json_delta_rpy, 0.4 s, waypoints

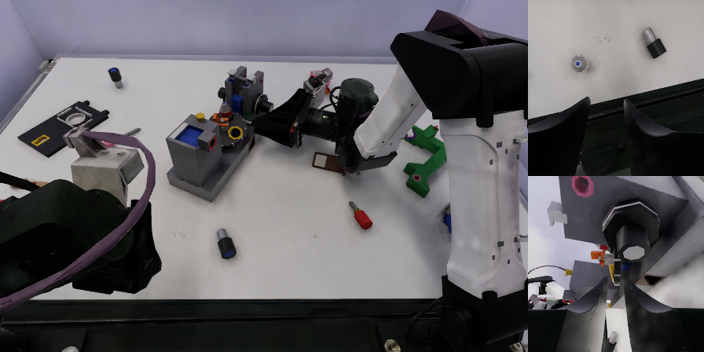R 403 -44 70, 39 92 -4, 23 -14 -96, 21. L 102 128 89, 61 -25 -75, -21 -97 15, 44. Camera -85 -25 483, 64 -4 -76, -3 -100 3

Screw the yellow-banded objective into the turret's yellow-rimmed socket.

{"right": {"position": {"x": -0.1, "y": 0.0, "z": 0.0}, "grip": 0.22}, "left": {"position": {"x": 20.2, "y": 29.8, "z": -9.3}, "rotation": {"roll": 6.0, "pitch": -5.7, "yaw": 4.0}, "grip": 0.49}}
